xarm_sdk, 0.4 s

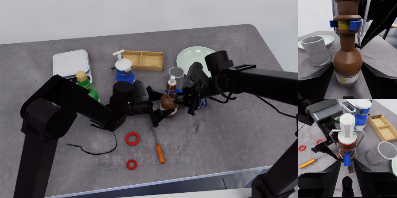R 344 -130 100, 30 65 -70, 91 -42 0, 34. L 355 -100 54, 19 -95 -23, -98 -19 -1, 62. Camera -117 14 717, 60 -6 -80, -10 -100 0
right.set_servo_cartesian([343.9, -129.7, 99.9, -179.9, -45.5, 65.4])
right.set_gripper_position(327)
left.set_servo_cartesian([355.5, -100.2, 53.6, -178.5, -76.6, -80.5])
left.set_gripper_position(600)

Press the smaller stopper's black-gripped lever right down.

right.set_servo_cartesian([345.0, -126.4, 98.7, -180.0, -45.9, 64.9])
right.set_gripper_position(501)
left.set_servo_cartesian([353.3, -101.1, 53.7, -178.4, -76.3, -80.9])
left.set_gripper_position(200)
